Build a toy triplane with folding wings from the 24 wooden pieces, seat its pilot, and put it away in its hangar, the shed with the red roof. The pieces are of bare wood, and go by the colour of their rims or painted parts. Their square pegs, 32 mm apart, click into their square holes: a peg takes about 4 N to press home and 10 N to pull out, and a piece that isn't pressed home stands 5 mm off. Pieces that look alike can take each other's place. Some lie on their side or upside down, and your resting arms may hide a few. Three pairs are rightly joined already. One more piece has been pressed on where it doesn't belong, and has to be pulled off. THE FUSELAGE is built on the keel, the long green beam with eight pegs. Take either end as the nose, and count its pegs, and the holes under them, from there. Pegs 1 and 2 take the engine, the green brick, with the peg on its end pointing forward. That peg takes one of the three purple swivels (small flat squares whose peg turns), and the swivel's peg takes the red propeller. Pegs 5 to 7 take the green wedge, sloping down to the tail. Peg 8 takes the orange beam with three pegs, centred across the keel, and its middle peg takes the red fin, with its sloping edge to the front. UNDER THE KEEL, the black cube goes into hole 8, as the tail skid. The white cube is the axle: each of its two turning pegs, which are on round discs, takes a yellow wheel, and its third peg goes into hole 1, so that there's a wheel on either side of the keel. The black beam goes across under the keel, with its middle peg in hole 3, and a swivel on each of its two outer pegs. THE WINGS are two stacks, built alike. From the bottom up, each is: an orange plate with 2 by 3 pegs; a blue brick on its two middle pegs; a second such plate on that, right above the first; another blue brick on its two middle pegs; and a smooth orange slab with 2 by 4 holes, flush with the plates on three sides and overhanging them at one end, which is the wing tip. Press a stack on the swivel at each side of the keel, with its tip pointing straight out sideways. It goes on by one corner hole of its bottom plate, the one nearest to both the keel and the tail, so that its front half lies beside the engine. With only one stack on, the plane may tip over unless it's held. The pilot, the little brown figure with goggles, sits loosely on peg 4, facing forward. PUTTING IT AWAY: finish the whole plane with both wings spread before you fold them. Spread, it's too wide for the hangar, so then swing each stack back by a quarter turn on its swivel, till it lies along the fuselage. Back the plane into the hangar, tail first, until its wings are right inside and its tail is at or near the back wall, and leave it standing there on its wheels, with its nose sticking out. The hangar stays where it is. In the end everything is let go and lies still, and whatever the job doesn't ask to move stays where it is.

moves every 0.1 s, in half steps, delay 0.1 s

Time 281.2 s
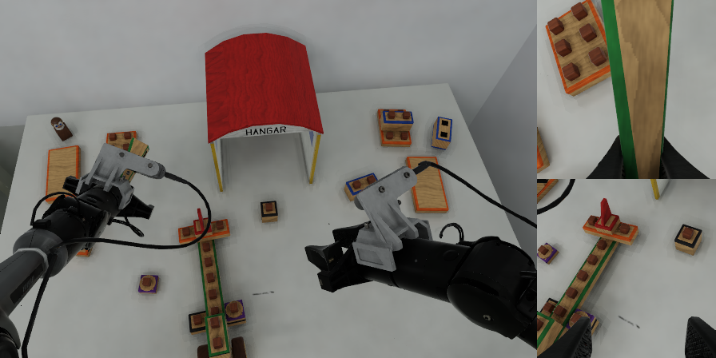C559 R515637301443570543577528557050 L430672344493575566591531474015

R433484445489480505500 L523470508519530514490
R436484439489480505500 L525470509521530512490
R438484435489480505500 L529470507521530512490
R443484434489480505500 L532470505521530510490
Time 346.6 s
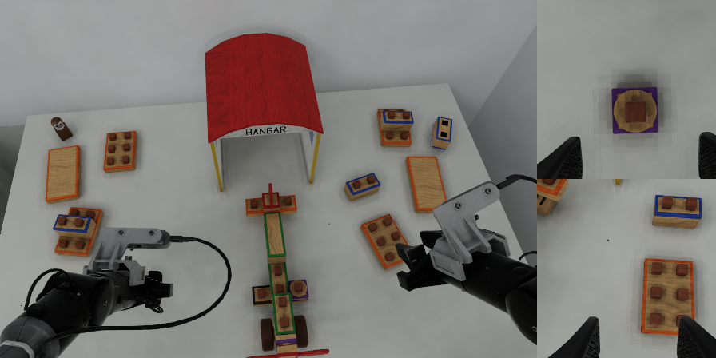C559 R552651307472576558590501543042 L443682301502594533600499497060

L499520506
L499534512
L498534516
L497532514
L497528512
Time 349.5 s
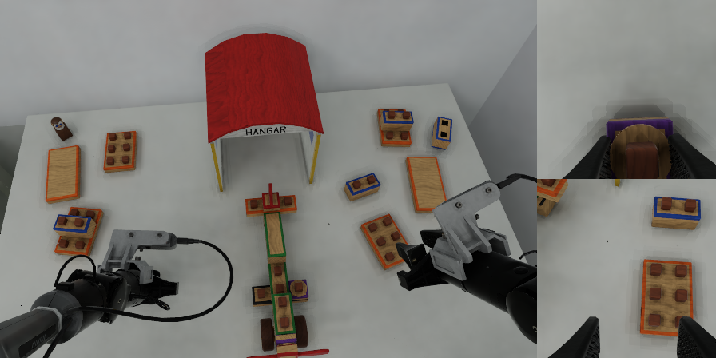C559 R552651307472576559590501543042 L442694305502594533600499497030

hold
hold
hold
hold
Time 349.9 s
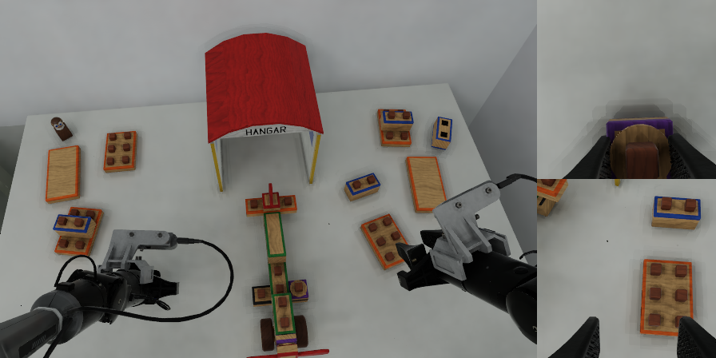C559 R552651307472576559590501543042 L442694305502594533600499496030

L502476502500504502490
L504452502500506502490
L517448508498518504490
L529454511496526504490
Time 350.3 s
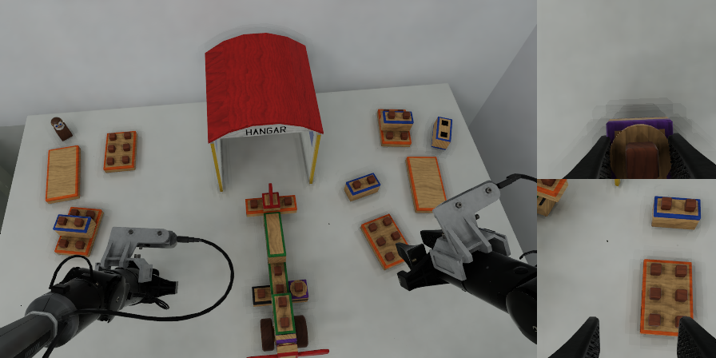C559 R552651307472576559590501543042 L443689305502594533600500494030

L541468510494536503490
L549476509494542503490
L553480508494546503490
L558482506494546503490
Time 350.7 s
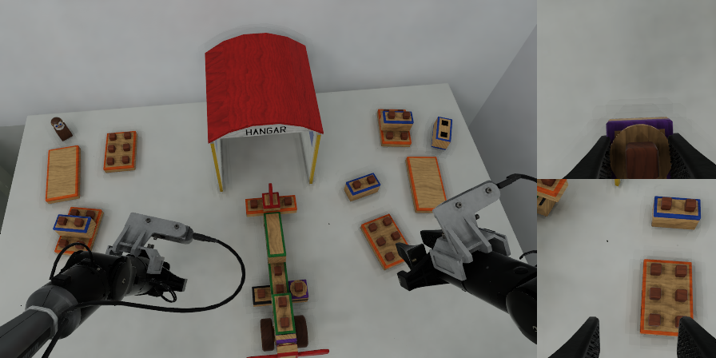C559 R552651307472576559590501543042 L449684307506595530597502474030

L558484504494546503490
L560488500492546501490
L561488498492546501490
L561488496492546499490
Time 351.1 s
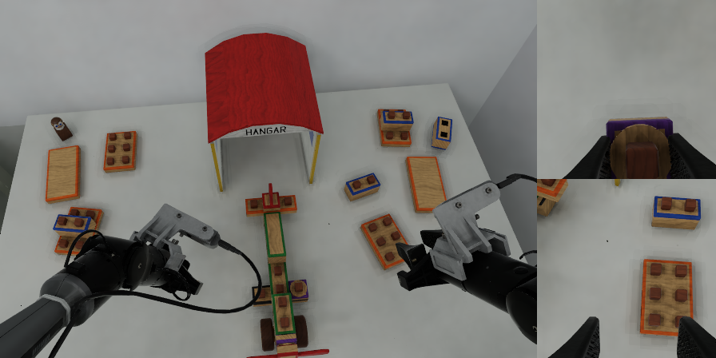C559 R552651307472576559590501543042 L458680308511596526587503450030

L563486493492546499490
L563484491492546497490
L564484487494546495490
L564482485494546495490
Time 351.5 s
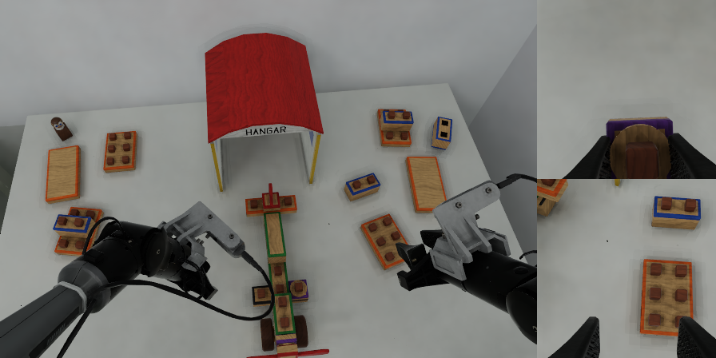C559 R552651307472576559590501543042 L467677307517597519571502429030

L564482483494548495490
L566480481495548493490
L565480479495546491490
L565478475493546491490
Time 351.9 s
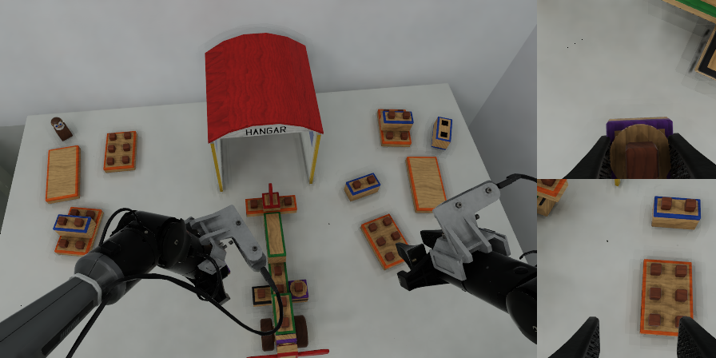C559 R552651307472576559590501543042 L476674305523596513549500413030

L563478474493544491490
L555480476495538491490
L547484477495532491490
L532490481495520493490
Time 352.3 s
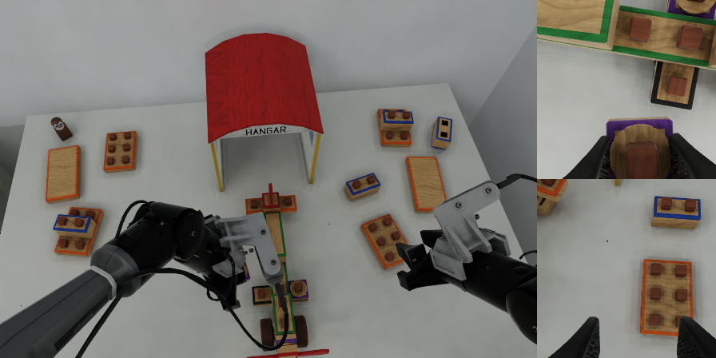C559 R552651307472576559590501543042 L485671303528596507527499404030

L528492483493516493490
L528492483493514493490
L528490483493514493490
L528490483495514493490
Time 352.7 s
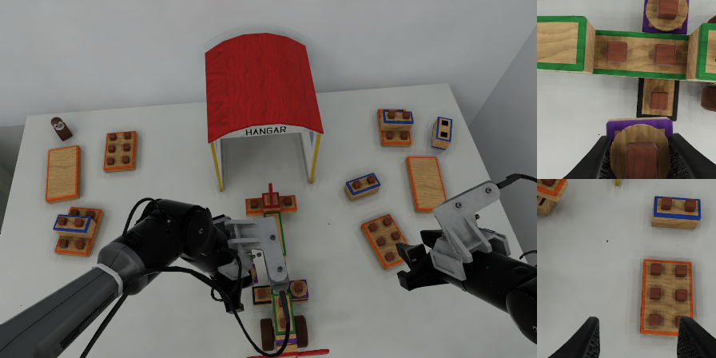C559 R552651307472576559590501543042 L488670302530595504518498402030

L526490483495514493490
L526490483493514493490
L524490482493512493490
L520492484493508493490
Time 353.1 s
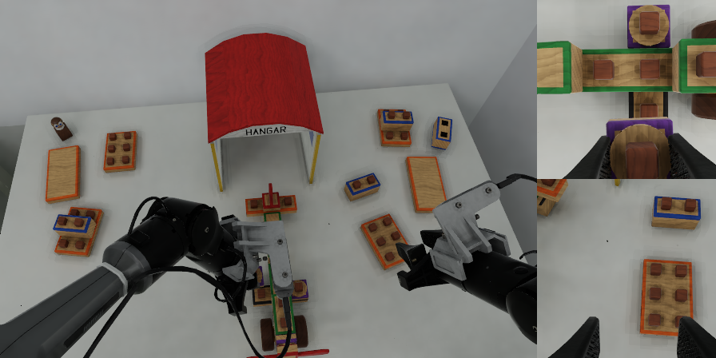C559 R552651307472576559590501543042 L490668301531595502511498401030

L515494488493504493490
L513496489492502495490
L513496489492500495490
L511496489492500495490
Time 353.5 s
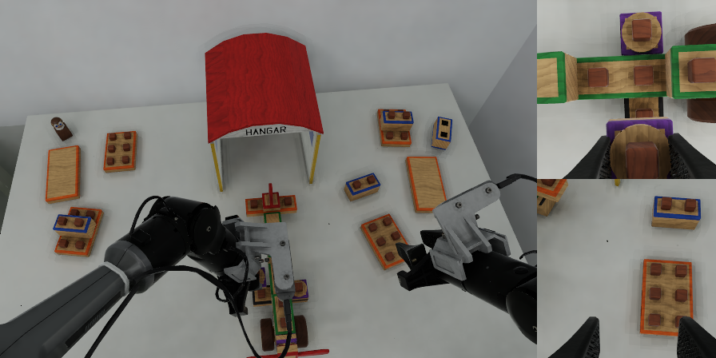C559 R552651307472576559590501543042 L491668300532595501508498400030

L511496489492500495490
L509498491494500495490
L507498495
L502500498
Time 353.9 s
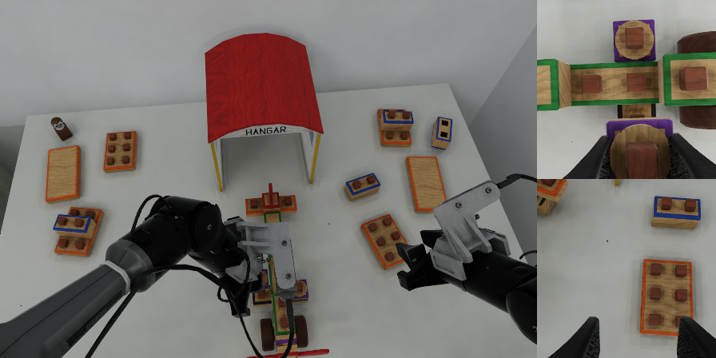C559 R552651307472576559590501543042 L492668299534594499509496400030

L500500498
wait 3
L500514502
L500528502
L500540502
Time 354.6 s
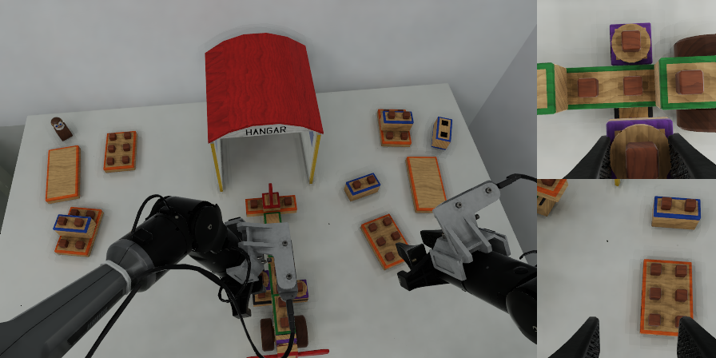C559 R552651307472576559590501543042 L493668299534594498508495400030

L498542502
L498538502
L498526502
L496522502
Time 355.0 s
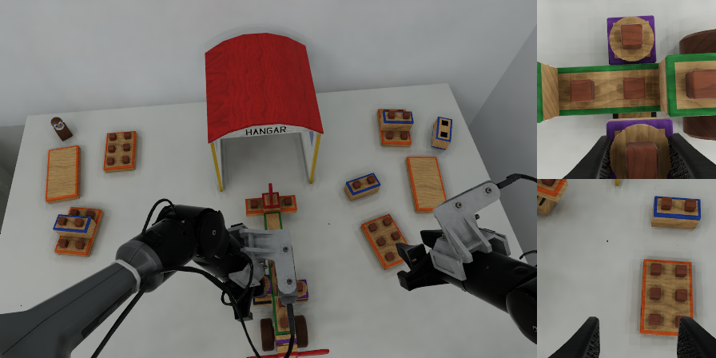C559 R552651307472576559590501543042 L493674299534594498508494400030

L496520502
L496522500
L496524500
L494524499
